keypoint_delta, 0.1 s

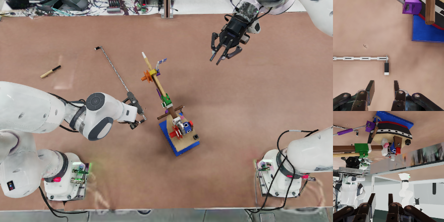R 190 668 459, -55 40 -74, 81 2 -59, 22. L -172 962 302, 23 97 13, 54 -2 -84, 32. Camera 1042, -1 94 34, 100 1 0

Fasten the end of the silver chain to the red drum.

R500500500504500497497500503 L511504503497500504503500497
